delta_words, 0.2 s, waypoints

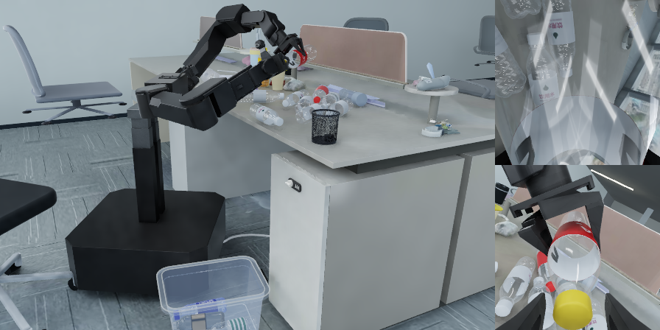R 133 222 1744, 54 -10 84, 72 -46 -52, 46. L 203 223 1842, 61 68 -41, 54 -73 -42, 62. Camera 1189, 0 34 94, 100 0 0

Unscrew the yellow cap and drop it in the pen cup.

R right 2 down 3 near 1 tipleft 1 close 18 L right 0 tipaway 0 close 11
